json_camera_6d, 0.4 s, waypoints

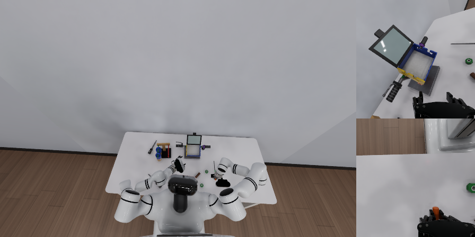R 313 499 1170, 6 59 80, -100 -2 9, 14. L 37 354 1165, 46 -8 88, 40 91 -12, 58. Camera 1281, 0 -63 -78
{"right": {"position": [0.313, 0.499, 1.170], "rotation": [-0.072, 0.805, -0.589, -0.996, -0.024, 0.089], "gripper": 0.014}, "left": {"position": [0.037, 0.354, 1.165], "rotation": [0.795, -0.405, -0.452, 0.396, 0.910, -0.119], "gripper": 0.058}}

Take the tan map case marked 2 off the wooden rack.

{"right": {"position": [0.352, 0.452, 1.177], "rotation": [0.354, 0.808, -0.472, -0.929, 0.363, -0.076], "gripper": 0.000}, "left": {"position": [-0.048, 0.387, 1.155], "rotation": [0.591, -0.723, -0.359, 0.746, 0.659, -0.098], "gripper": 0.059}}
